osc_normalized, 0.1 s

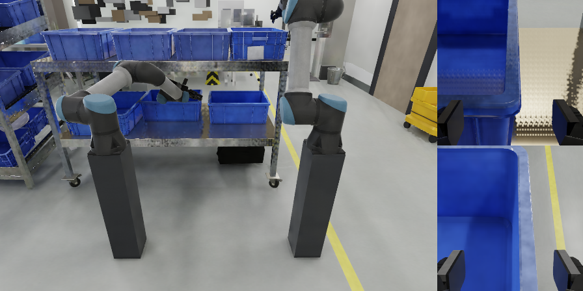R 825 -404 715, 83 1 -56, 0 -100 0, 60. L 821 119 208, 0 -91 -41, -100 0 0, 60. Camera -1045 -3 758, 89 -1 -45, -1 -100 0

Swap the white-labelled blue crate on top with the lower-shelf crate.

[0.006, -0.005, -0.007, 0.000, 0.015, 0.000, -0.41, 0.000, -0.038, -0.003, 0.005, 0.000, -0.001, -0.41]
